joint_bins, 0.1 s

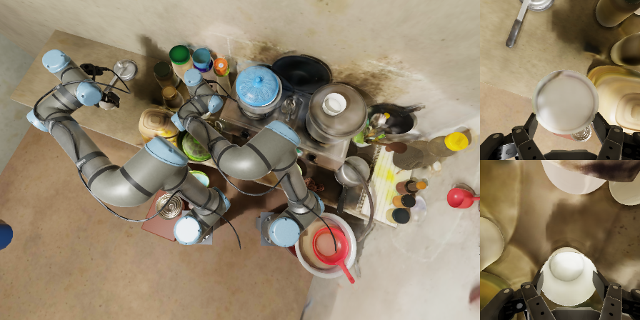R joints -47 -130 -78 -63 91 42, 612 194 41, 0 0 -100, 1 -100 0, 77. L joints -42 -112 -75 -83 91 47, 533 585 243, 1 0 -100, 1 -100 0, 85. Camera 73 -14 1192, 23 0 -97, 2 -100 0

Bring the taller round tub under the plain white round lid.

128 128 128 128 128 128 187 128 128 128 128 128 128 218
